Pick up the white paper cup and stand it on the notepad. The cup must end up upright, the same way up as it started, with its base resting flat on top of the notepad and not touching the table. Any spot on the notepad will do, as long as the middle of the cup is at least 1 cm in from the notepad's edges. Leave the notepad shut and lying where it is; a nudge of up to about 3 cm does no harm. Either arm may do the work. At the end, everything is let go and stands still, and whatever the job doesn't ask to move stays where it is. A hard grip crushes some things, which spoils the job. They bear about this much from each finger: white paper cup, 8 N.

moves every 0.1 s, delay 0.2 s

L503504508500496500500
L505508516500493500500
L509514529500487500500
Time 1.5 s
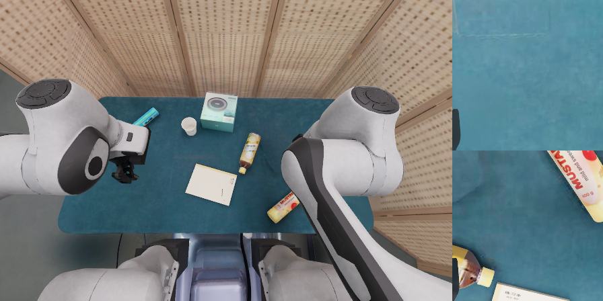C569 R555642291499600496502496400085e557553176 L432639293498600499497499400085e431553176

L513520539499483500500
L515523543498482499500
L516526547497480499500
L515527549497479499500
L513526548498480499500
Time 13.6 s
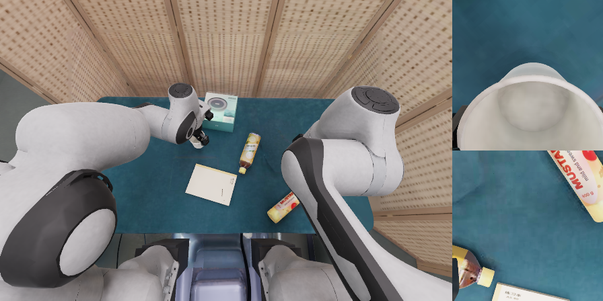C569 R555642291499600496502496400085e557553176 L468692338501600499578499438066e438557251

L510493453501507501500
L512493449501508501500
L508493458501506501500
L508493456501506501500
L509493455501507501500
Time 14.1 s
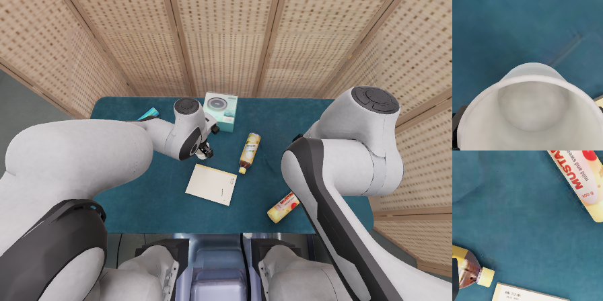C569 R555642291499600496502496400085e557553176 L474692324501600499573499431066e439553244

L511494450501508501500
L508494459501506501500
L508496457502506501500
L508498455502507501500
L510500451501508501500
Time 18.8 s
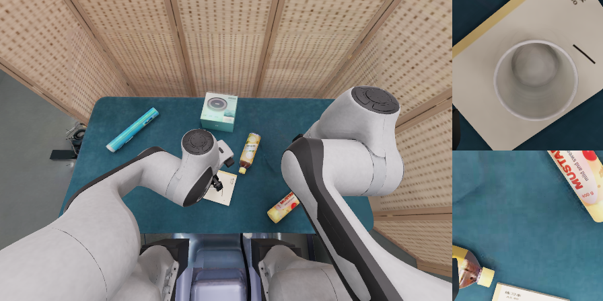C569 R555642291499600496502496400085e557553176 L484676292500600500560500420085e437546207

hold
hold
hold
hold
hold
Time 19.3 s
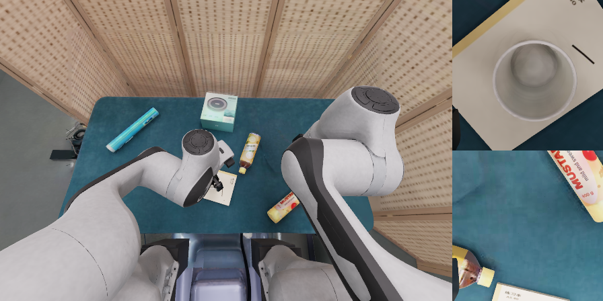C569 R555642291499600496502496400085e557553176 L485676292500600500560500420085e437546207

hold
hold
hold
hold
hold
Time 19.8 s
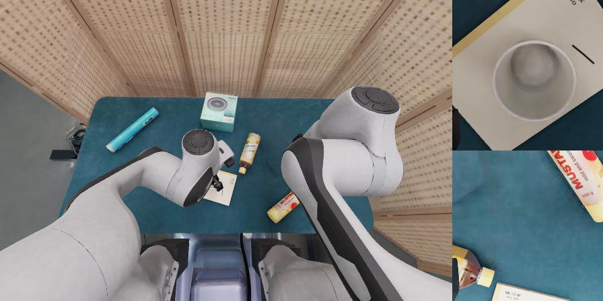C569 R555642291499600496502496400085e557553176 L485676292500600500560500420085e437546207

hold
hold
hold
hold
hold
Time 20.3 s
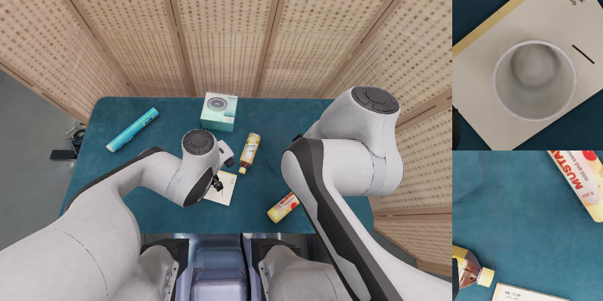C569 R555642291499600496502496400085e557553176 L485676292500600500560500420085e437546207

done
